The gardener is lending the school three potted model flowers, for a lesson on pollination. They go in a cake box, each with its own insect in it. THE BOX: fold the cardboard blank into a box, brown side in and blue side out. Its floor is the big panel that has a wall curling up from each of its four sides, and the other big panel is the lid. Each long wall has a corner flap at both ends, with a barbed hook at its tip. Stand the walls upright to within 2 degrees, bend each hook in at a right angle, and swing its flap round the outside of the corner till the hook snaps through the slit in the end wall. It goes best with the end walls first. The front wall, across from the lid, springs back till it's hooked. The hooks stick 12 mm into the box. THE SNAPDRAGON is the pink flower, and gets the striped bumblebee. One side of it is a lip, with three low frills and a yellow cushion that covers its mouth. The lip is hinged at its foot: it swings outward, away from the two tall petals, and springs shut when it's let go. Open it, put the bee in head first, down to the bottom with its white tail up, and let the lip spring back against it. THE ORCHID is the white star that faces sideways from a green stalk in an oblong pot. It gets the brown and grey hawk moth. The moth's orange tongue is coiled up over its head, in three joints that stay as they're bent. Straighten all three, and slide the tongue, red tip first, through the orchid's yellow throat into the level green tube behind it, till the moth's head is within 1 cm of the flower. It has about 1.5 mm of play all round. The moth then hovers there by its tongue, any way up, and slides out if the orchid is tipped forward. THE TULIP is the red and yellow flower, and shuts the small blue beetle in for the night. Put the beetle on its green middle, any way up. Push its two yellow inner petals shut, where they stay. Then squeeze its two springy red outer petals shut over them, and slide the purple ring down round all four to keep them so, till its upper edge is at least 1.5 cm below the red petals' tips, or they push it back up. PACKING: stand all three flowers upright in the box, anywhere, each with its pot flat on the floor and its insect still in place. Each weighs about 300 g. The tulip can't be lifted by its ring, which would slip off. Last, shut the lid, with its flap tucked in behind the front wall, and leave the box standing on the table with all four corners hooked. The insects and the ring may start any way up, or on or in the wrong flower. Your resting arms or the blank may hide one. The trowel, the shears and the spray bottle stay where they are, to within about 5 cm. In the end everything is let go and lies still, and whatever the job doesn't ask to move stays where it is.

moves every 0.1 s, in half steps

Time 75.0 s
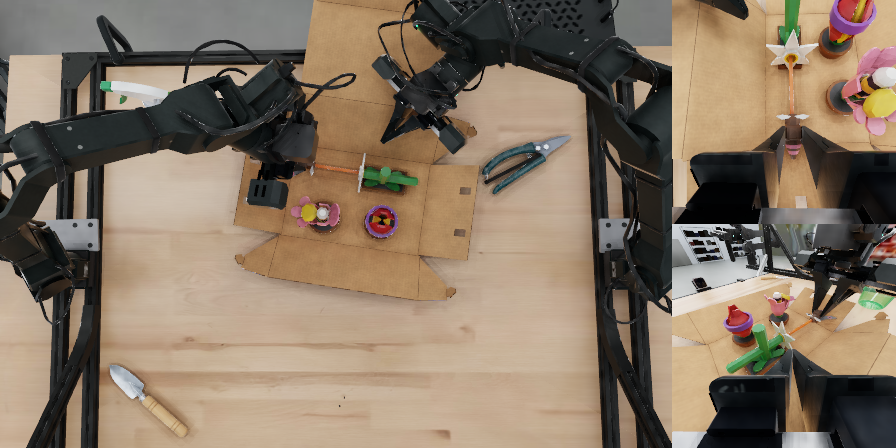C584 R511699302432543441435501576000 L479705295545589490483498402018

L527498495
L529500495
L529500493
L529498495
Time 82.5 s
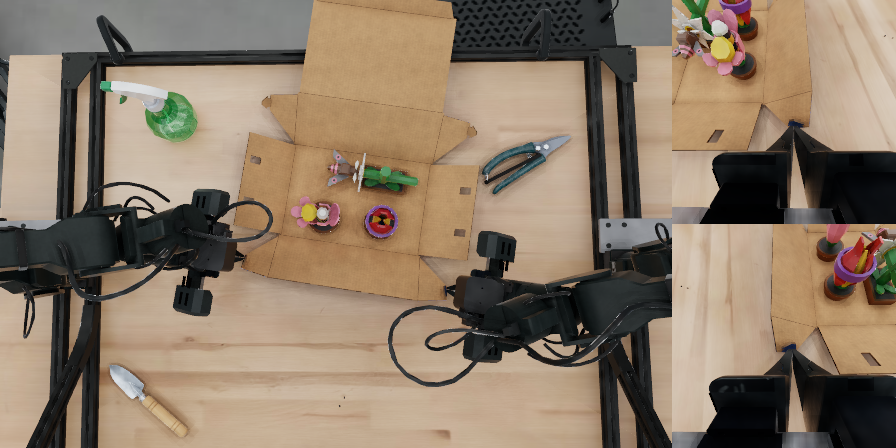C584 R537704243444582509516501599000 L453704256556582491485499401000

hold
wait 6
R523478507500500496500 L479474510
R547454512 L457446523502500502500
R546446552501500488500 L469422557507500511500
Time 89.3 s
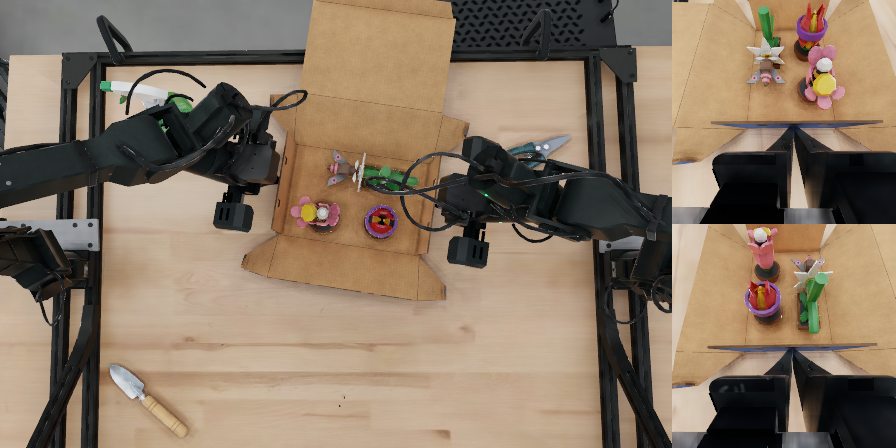C584 R531699277445583509516501599000 L469700286556582491485499401000

R494498499 L506496501
R496498500
L504498500
R498496500 L504498500
L502496500
hold
hold
L502498498
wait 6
R521482511495498493519 L482480516494498503519
R544464521487498486519 L464462530487498505519
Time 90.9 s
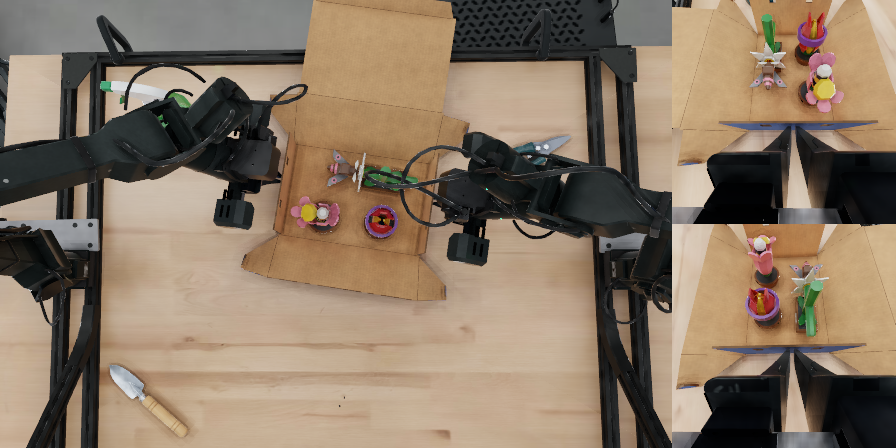C584 R533696279446584507516503599010 L468697288556582489485496401011

R547468564467496474515 L475464572473496509514
R543490596446496463500 L490484600460494517500
R533494615432500476500 L506490620454490513500
R533502611427506485500 L502498617450488510500
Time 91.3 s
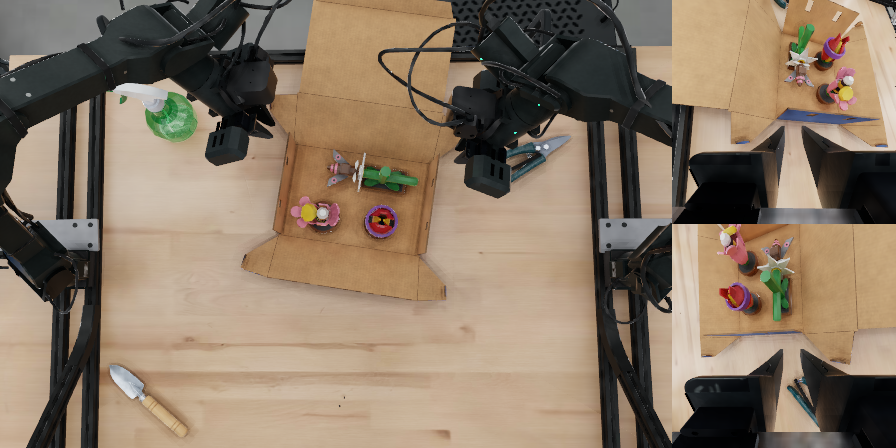C584 R540693298461588473519536591018 L467693308551580469492469405018

R527516600432514500500 L504514603453486505500
R524528587437518509500 L503528591456484501500
R515538560452518513500 L504538565466486500500
R513538544462520514500 L501538546474488499500
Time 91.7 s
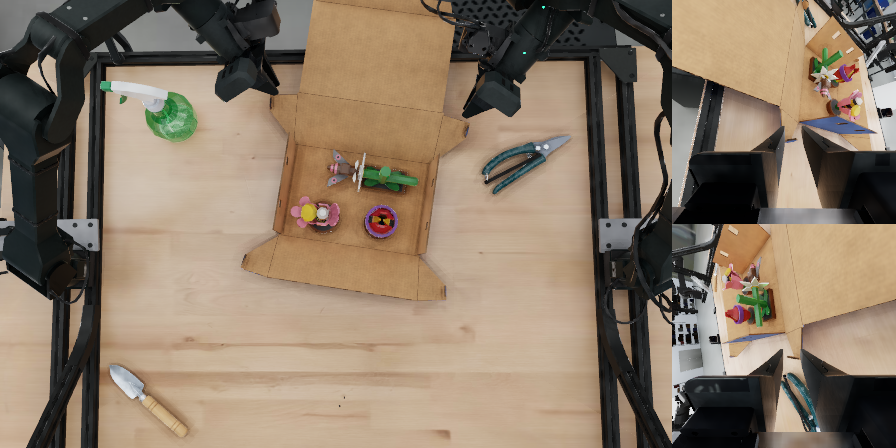C584 R544698314451570448525569568018 L468698324556569454501444417018

R506524519481510508500 L498524520486494500500
R501510506494502503500 L499510506494498501500
hold
hold
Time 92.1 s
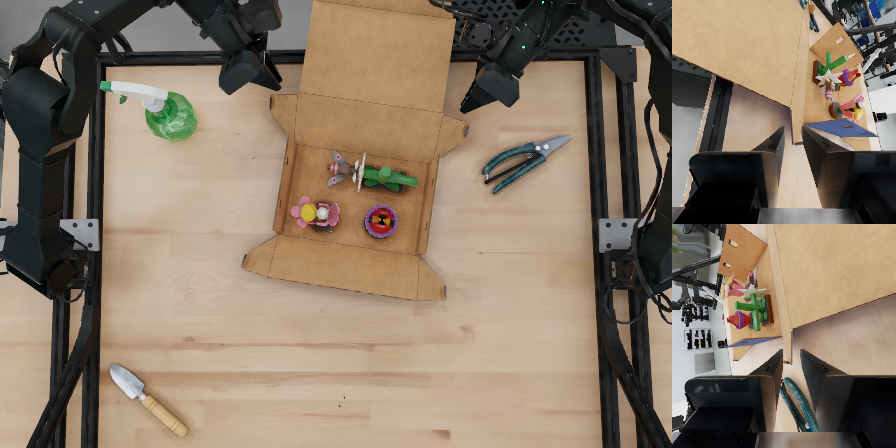C584 R544700316448566446525573564018 L469700326557567453502441419018

R502502498 L496504500
R502502496 L496502498
L498504500
hold
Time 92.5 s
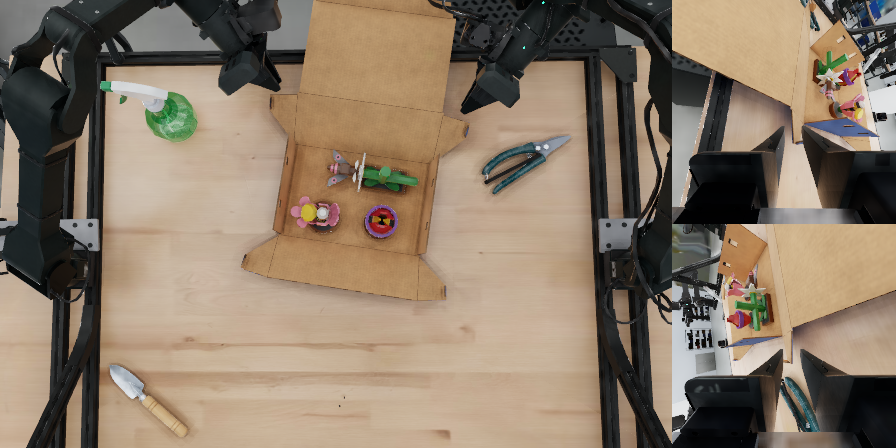C584 R544700316448565445525573563018 L468700326556567452503441419018

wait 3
R493510493 L507510493
R484518484 L516518486
R482524480 L520524484
R480522482 L522524484
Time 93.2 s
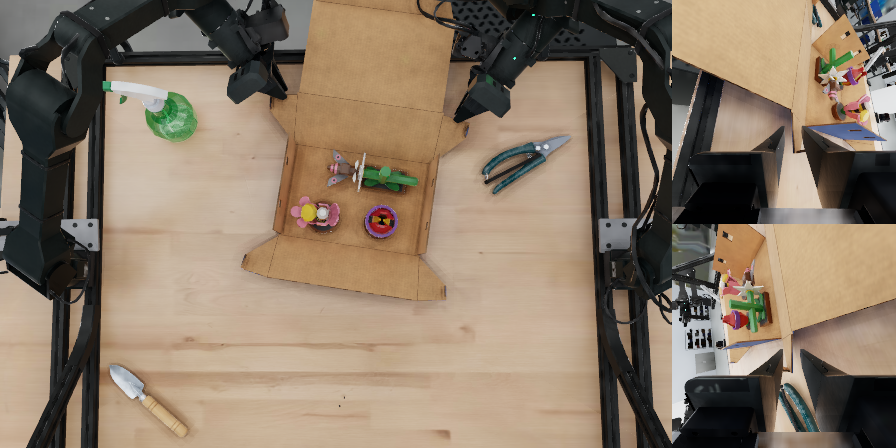C584 R541704313448565445525573563018 L471704323556568452503441420018

R484518486 L516520486
R487514490 L513512491
R493508495 L507506495
R496502498
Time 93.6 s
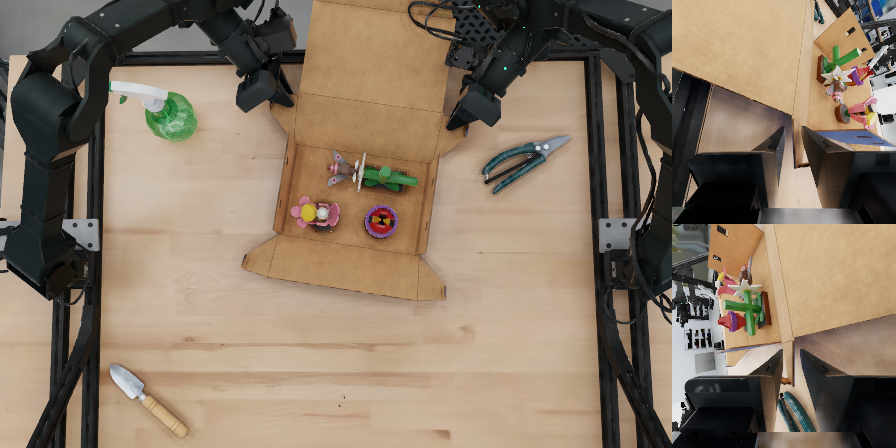C584 R539706311448566445525573563018 L473707321556568452503441419018

hold
hold
hold
hold
R500500500500502500481 L500500502500500498482
